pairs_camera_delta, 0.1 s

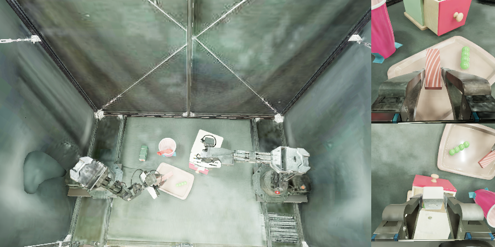R 83 222 1080, -9 42 90, -98 -20 -1, 33. L -121 305 1167, 75 -22 62, 53 76 -37, 23. Camera 1237, 0 -44 -90

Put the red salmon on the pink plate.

R: position x=-1 y=-10 z=+6 rotation rx=-3.4 ry=+4.0 rz=+3.6 grip=-13 | L: grip=-11
